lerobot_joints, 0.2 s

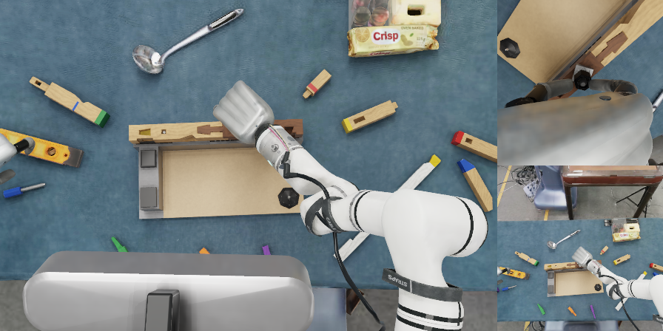R joints 87 -79 -3 -90 -31 39 -42, 460 -26 140, 1 1 -100, 67 75 1, 22, tips 4 99 114, -9 121 146, -17 78 93, -35 75 87, -51 83 81. L joints -33 -49 4 -70 119 68 -26, 373 368 213, -1 -28 -96, 75 -64 18, 38, tips -1 87 124, 19 122 151, 18 80 75, 34 84 73, 51 87 68. Camera 226 -42 1136, 15 0 -99, 0 -100 0
{"right_j1.pos": 87.0, "right_j2.pos": -78.8, "right_j3.pos": -3.2, "right_j4.pos": -90.4, "right_j5.pos": -30.7, "right_j6.pos": 38.6, "right_j7.pos": -41.6, "right_grip.pos": 20, "right_thumb_x.pos": 4.2, "right_thumb_y.pos": 99.4, "right_thumb_z.pos": 114.4, "right_index_x.pos": -9.5, "right_index_y.pos": 120.7, "right_index_z.pos": 146.1, "right_middle_x.pos": -17.3, "right_middle_y.pos": 78.4, "right_middle_z.pos": 93.0, "right_ring_x.pos": -34.5, "right_ring_y.pos": 74.8, "right_ring_z.pos": 87.4, "right_little_x.pos": -51.3, "right_little_y.pos": 83.2, "right_little_z.pos": 81.4, "left_j1.pos": -32.7, "left_j2.pos": -49.0, "left_j3.pos": 3.7, "left_j4.pos": -70.4, "left_j5.pos": 119.1, "left_j6.pos": 68.2, "left_j7.pos": -26.1, "left_grip.pos": 37, "left_thumb_x.pos": -0.8, "left_thumb_y.pos": 87.4, "left_thumb_z.pos": 123.7, "left_index_x.pos": 19.1, "left_index_y.pos": 121.6, "left_index_z.pos": 151.0, "left_middle_x.pos": 18.2, "left_middle_y.pos": 80.5, "left_middle_z.pos": 75.1, "left_ring_x.pos": 33.8, "left_ring_y.pos": 83.6, "left_ring_z.pos": 73.5, "left_little_x.pos": 50.9, "left_little_y.pos": 86.6, "left_little_z.pos": 68.3}

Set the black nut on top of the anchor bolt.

{"right_j1.pos": 87.0, "right_j2.pos": -78.8, "right_j3.pos": -3.2, "right_j4.pos": -90.4, "right_j5.pos": -30.6, "right_j6.pos": 38.6, "right_j7.pos": -41.6, "right_grip.pos": 28, "right_thumb_x.pos": 4.3, "right_thumb_y.pos": 99.7, "right_thumb_z.pos": 113.6, "right_index_x.pos": -9.5, "right_index_y.pos": 120.5, "right_index_z.pos": 146.0, "right_middle_x.pos": -17.4, "right_middle_y.pos": 78.4, "right_middle_z.pos": 93.1, "right_ring_x.pos": -34.5, "right_ring_y.pos": 74.8, "right_ring_z.pos": 87.3, "right_little_x.pos": -51.3, "right_little_y.pos": 83.2, "right_little_z.pos": 81.3, "left_j1.pos": -32.7, "left_j2.pos": -49.0, "left_j3.pos": 3.7, "left_j4.pos": -70.4, "left_j5.pos": 119.1, "left_j6.pos": 68.2, "left_j7.pos": -26.1, "left_grip.pos": 42, "left_thumb_x.pos": -0.8, "left_thumb_y.pos": 87.5, "left_thumb_z.pos": 123.5, "left_index_x.pos": 19.1, "left_index_y.pos": 121.1, "left_index_z.pos": 150.9, "left_middle_x.pos": 18.3, "left_middle_y.pos": 80.4, "left_middle_z.pos": 75.2, "left_ring_x.pos": 33.8, "left_ring_y.pos": 83.6, "left_ring_z.pos": 73.4, "left_little_x.pos": 50.8, "left_little_y.pos": 86.6, "left_little_z.pos": 68.2}
